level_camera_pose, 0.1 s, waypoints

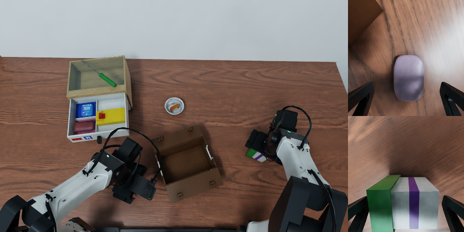R 317 815 284, 7 96 26, 87 7 -49, 90. L -136 835 152, 23 97 -8, -38 2 -92, 79. Camera 879, -1 89 46, 100 1 0
R579704321507596526587507451090 L466709288523597492462502408079

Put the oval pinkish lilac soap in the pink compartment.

R579707320506597523587506452091 L466713287522597490461499408080
